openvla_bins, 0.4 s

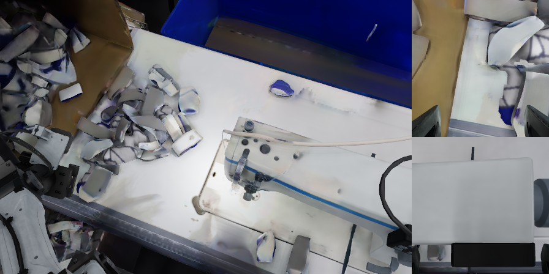R 362 123 498, 16 -1 99, 94 31 -15, 98. L -323 66 757, -2 -16 99, 96 28 6, 69. Camera 812, 0 -43 -90

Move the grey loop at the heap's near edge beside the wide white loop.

128 128 128 128 128 128 255 135 155 121 125 134 153 176
